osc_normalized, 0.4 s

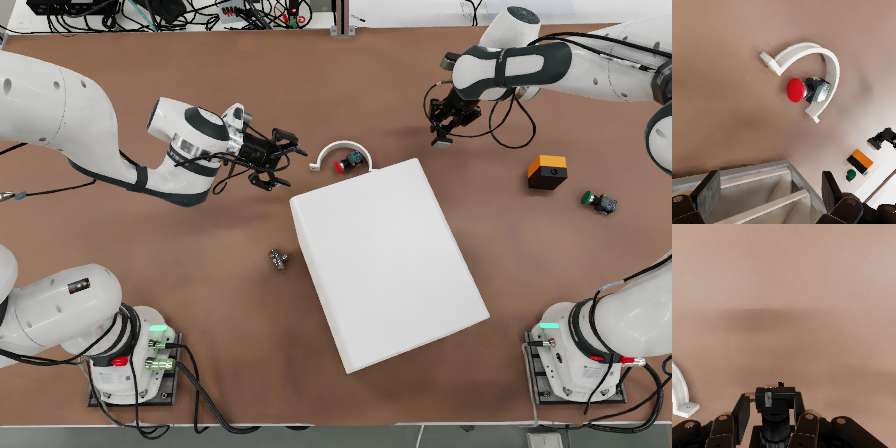R 528 -250 103, -9 25 -96, -1 -97 -25, 41. L 385 130 149, 2 -72 -69, 64 -52 56, 85. Camera -90 22 1040, 35 1 -94, -1 -100 -2

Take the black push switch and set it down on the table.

[-0.009, -0.141, -0.248, -0.270, 0.022, 0.020, 0.97, -0.189, 0.181, -0.060, 0.333, 0.175, 0.267, -0.91]
